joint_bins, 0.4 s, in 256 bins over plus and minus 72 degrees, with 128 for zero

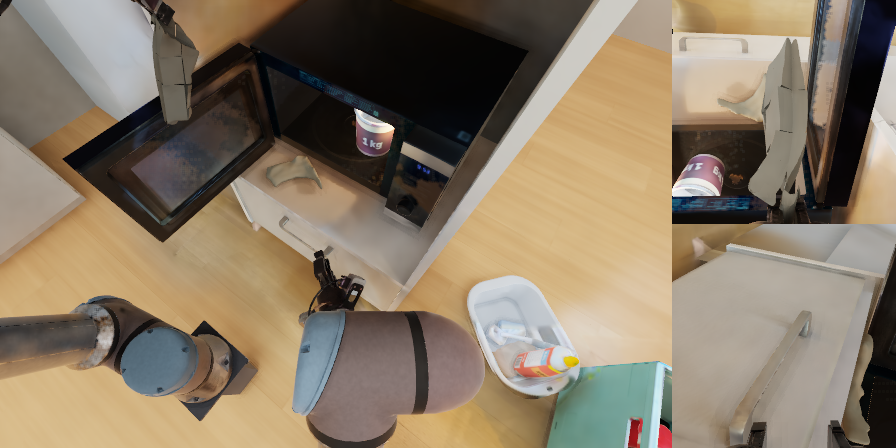R joints 126 -38 127 -254 -76 72, 384 218 312, 63 74 -26, -4 36 93, 41. L joints 102 -106 74 -85 -95 12, 391 492 845, 47 0 -88, 0 100 1, 9. Camera 152 7 1094, 38 28 -88, 59 -81 0

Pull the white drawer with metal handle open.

127 139 114 125 135 142 112 128 128 128 128 128 128 0
